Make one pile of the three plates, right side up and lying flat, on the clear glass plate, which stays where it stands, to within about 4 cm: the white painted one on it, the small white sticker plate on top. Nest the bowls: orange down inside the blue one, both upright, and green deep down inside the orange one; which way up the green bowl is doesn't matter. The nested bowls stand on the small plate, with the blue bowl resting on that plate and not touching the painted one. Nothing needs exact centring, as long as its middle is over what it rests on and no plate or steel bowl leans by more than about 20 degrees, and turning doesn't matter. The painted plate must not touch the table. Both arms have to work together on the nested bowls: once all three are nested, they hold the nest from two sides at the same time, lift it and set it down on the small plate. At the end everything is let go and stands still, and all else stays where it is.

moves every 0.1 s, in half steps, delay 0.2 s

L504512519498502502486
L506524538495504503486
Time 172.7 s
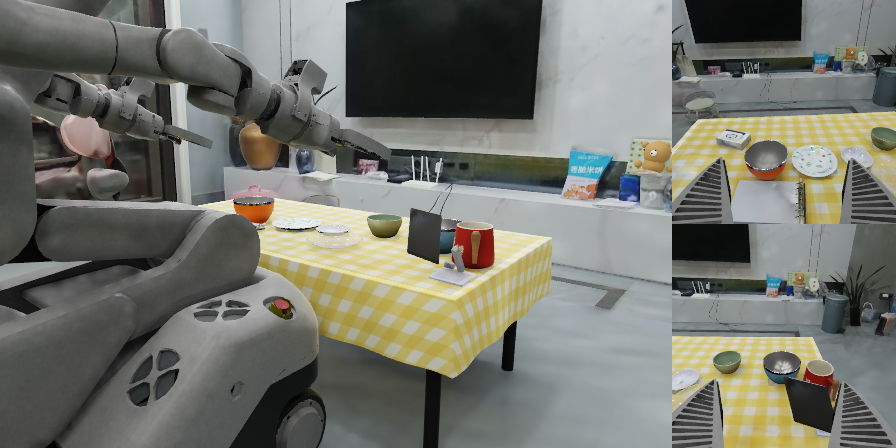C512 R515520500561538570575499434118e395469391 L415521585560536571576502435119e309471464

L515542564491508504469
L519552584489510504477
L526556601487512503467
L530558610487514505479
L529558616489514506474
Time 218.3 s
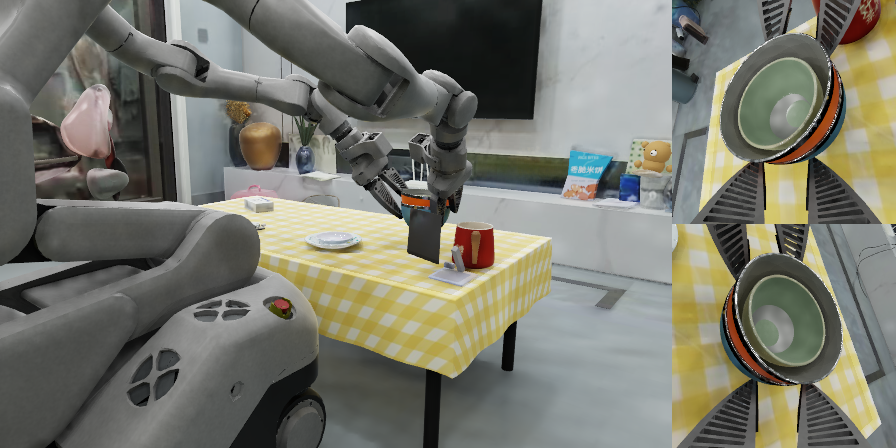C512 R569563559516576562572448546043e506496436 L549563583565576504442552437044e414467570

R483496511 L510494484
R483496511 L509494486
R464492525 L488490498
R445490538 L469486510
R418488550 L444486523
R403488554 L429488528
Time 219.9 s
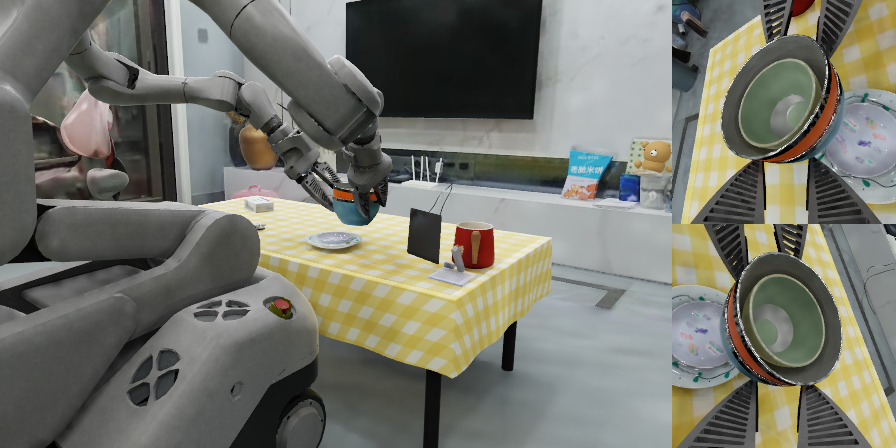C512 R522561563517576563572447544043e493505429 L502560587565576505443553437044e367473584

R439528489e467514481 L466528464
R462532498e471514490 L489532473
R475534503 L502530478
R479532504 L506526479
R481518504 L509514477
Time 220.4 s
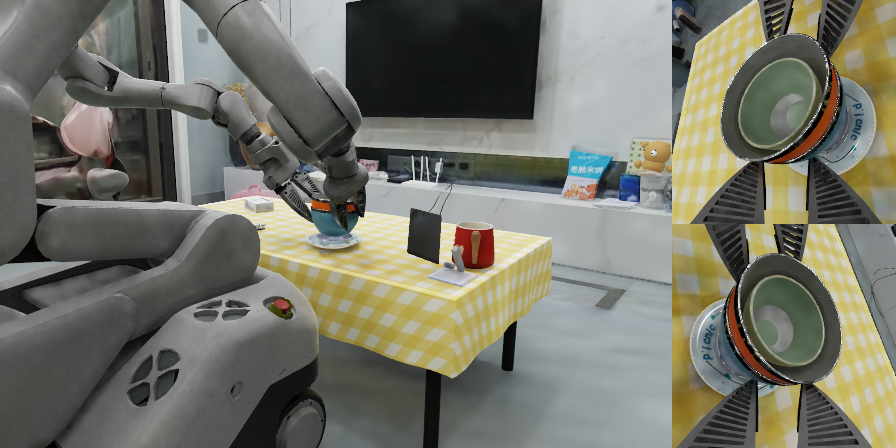C512 R513567560516576563573448545043e487508424 L493567584564576504443552436044e358474582

R481510502 L507504477
R481506504 L506500479
R481504504 L506498479
R481504504 L506498479
R481504504 L506498479
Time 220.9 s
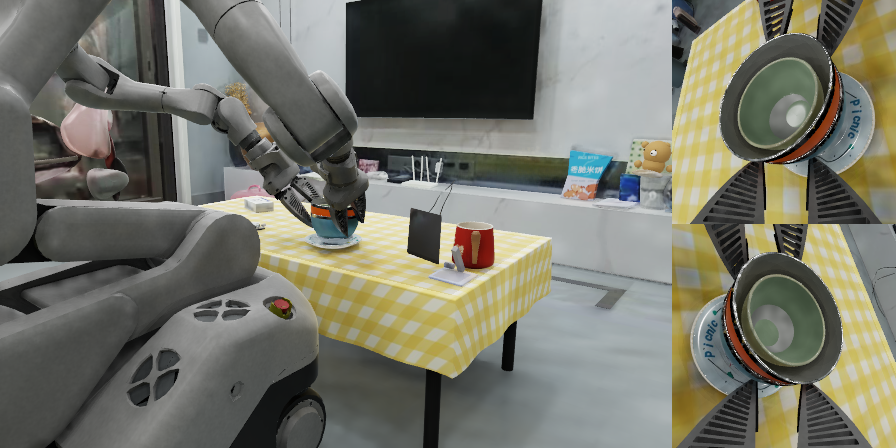C512 R513569560516576563572448545043e486508424 L493569584565576504443552436044e358475582

R479504504 L506498479
R479502504 L506498479
R481506504 L506502479
R479508504 L506504479
R484508497 L499504487
R490506490 L493502496
R495490476502498502510 L479484502498502500509
R497472463500500502510 L465470511500500500509
R494454450498500502517 L453450511500500500516
R491440445498500502514 L446438505500500502512
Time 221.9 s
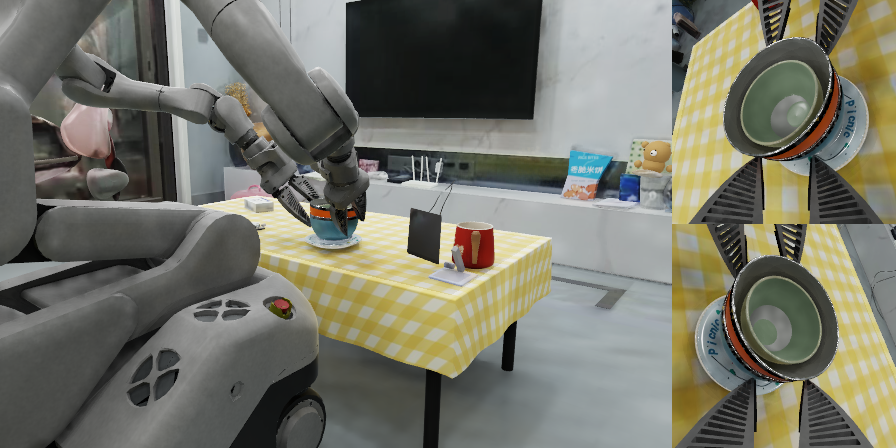C512 R513566557515575564572447545050e487507420 L490566584566575503442552437052e354472582

R488448451498500502515 L450444506502498502512
R486462458498500502510 L458456508502498502507
R491486474498500502506 L474480505
R493504486 L487498503
R493508493 L493504503
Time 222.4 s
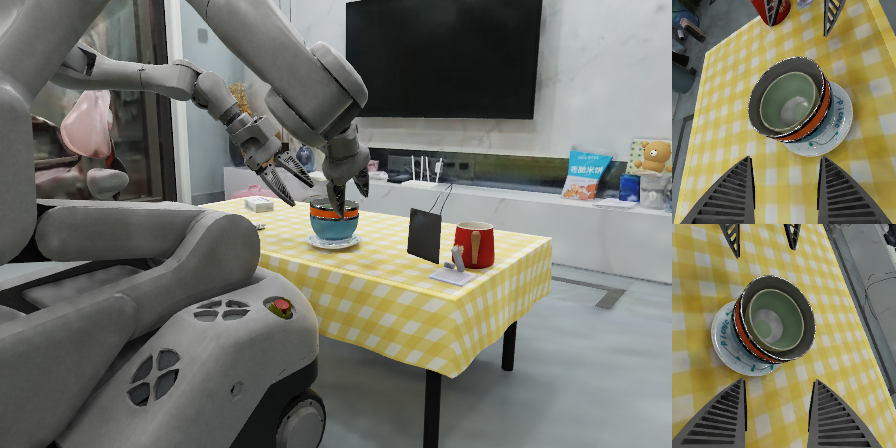C512 R513553548515575564572447545068e489502413 L481553585566575502442552437068e345463583

R495506495 L495504503
R495506495 L496504501
R496504497 L496504501
R498504498 L498504502
L498504502
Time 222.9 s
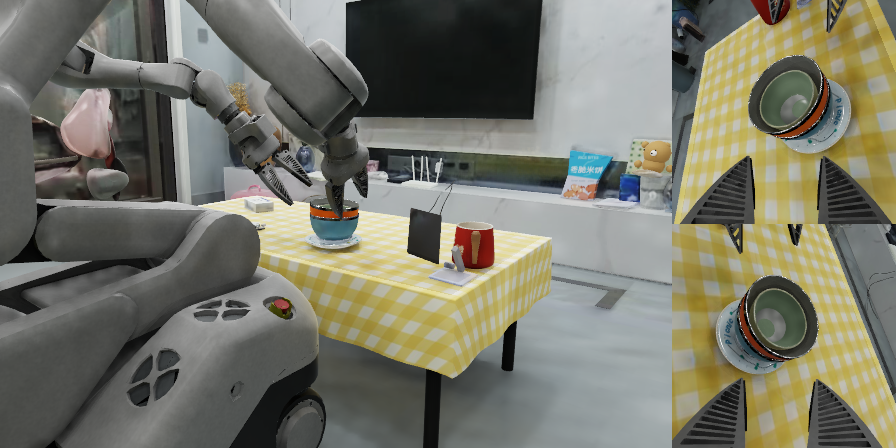C512 R512554547515576564572448545068e489502412 L481553585565576502442552437068e344463583

hold
hold
hold
hold
hold
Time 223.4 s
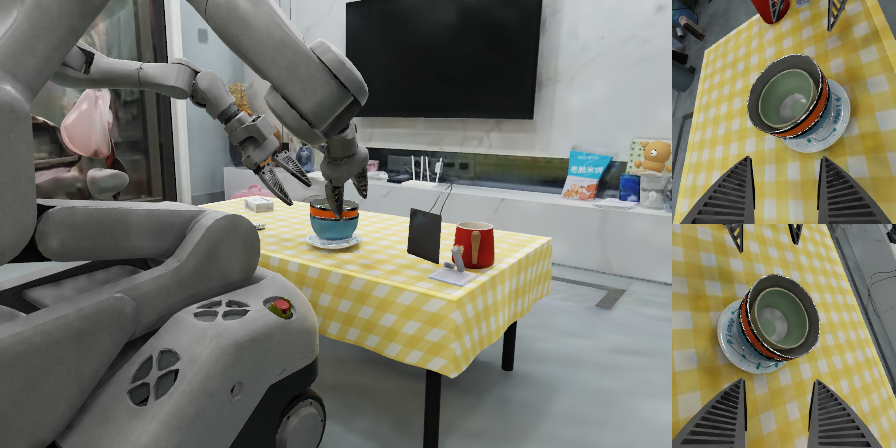C512 R512554547515576564572448545068e489502412 L480553585565576502442552437068e344463583

hold
hold
hold
hold
hold
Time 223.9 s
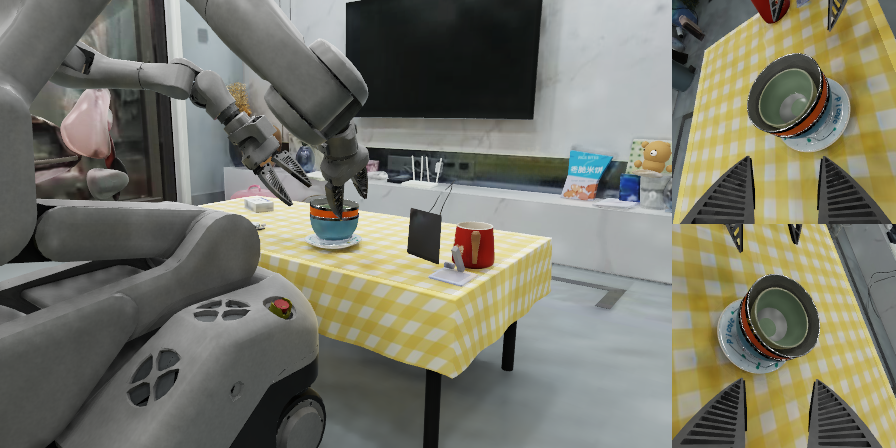C512 R512554547515576564572448545068e489502412 L480553585565576503442552437068e344463583

hold
hold
hold
hold
hold
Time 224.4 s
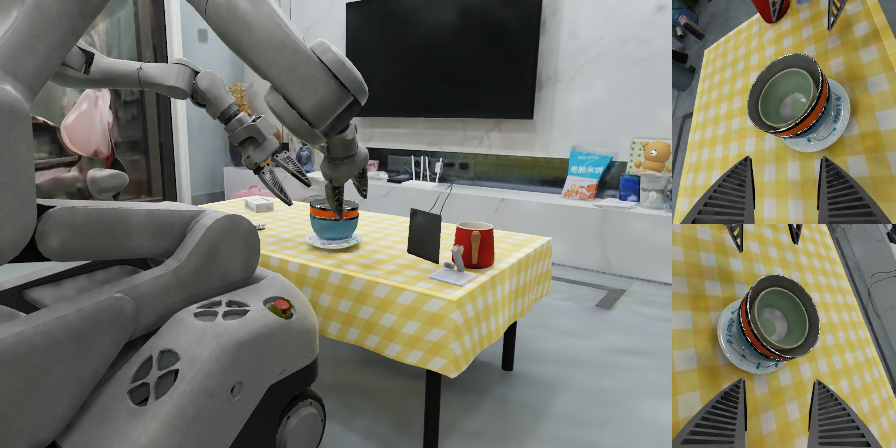C512 R512554547515576564572448545068e489502412 L480553585565576503442552437068e344463583

done
